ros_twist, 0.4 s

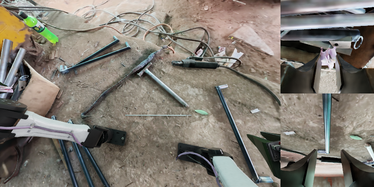R 117 -380 118, 19 8 -98, -34 94 1, 46. L 129 718 194, 9 51 -86, 98 12 18, 25. Camera 94 6 551, 28 16 -95, 17 -98 -11

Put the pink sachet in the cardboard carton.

right_twist: {linear: {x: 0.000, y: 0.000, z: 0.000}, angular: {x: 0.00, y: 0.00, z: 0.00}}
right_gripper: {position: 0.046}
left_twist: {linear: {x: -0.009, y: 0.011, z: -0.068}, angular: {x: -0.13, y: 0.04, z: 0.06}}
left_gripper: {position: 0.000}
